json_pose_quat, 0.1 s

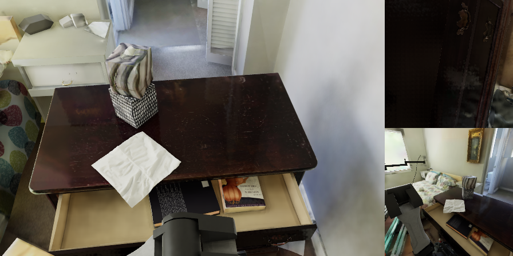R 236 -210 -98, 70 13 -70, -56 -51 -65, 61. Camera -102 -276 860, 62 26 -74, 39 -92 0
{"arm": {"position": [0.236, -0.210, -0.098], "rotation": [0.242, -0.815, 0.433, -0.301], "gripper": 0.061}}

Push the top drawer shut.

{"arm": {"position": [0.245, -0.205, -0.109], "rotation": [0.207, -0.833, 0.421, -0.295]}}
